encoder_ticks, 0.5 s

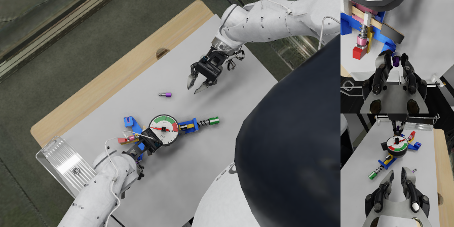R joints -22 -54 -29 -50 -75 -39 -59, 343 -133 118, -21 88 -43, 97 23 0, 20. L joints 39 -49 3 -94 54 -19 -49, 278 155 52, 1 -15 -99, -100 -5 0, 24. Camera 189 84 1082, 14 -12 -98, -63 -78 0
1792,1429,1721,1479,1190,1600,1373,20,2490,1487,2082,978,2660,1827,1486,24

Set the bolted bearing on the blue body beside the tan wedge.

1793,1429,1721,1479,1191,1600,1373,20,2487,1468,2080,993,2658,1828,1471,0
